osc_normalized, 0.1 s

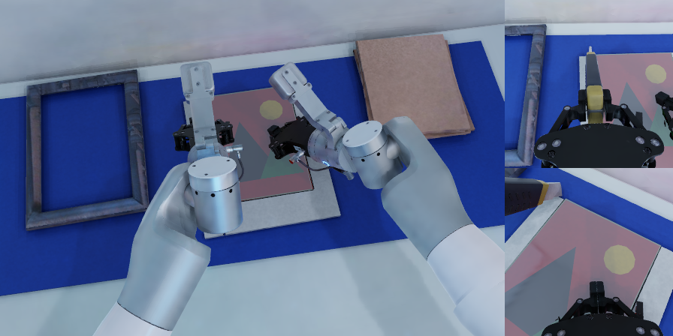R 666 -11 23, 59 46 -66, 62 -78 1, 0. L 635 111 117, 79 7 -61, 9 -100 0, 19. Camera 88 77 1013, 46 -4 -89, -8 -100 0

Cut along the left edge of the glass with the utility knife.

[0.000, 0.000, 0.000, 0.000, 0.000, 0.000, 0.98, -0.019, 0.005, 0.000, 0.007, -0.001, 0.001, 1.00]
